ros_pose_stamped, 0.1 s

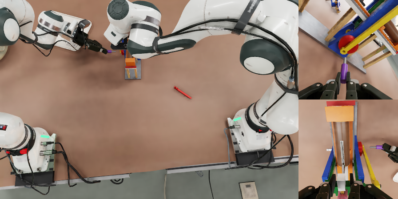R 424 20 218, 37 -4 -93, 7 100 -1, 30. L 457 168 50, -42 -83 -36, -70 5 71, 14. Camera -210 -24 1088, 33 -2 -94, -9 -100 -1
right_pose: {position: {x: 0.4239, y: 0.0205, z: 0.2175}, orientation: {x: 0.035, y: 0.981, z: -0.011, w: 0.190}}
right_gripper: {position: 0.0301}
left_pose: {position: {x: 0.4568, y: 0.1679, z: 0.0497}, orientation: {x: 0.686, y: -0.457, z: 0.066, w: 0.562}}
left_gripper: {position: 0.0141}

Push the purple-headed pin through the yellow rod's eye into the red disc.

right_pose: {position: {x: 0.4239, y: 0.0192, z: 0.2210}, orientation: {x: 0.034, y: 0.981, z: -0.010, w: 0.190}}
right_gripper: {position: 0.0000}
left_gripper: {position: 0.0003}
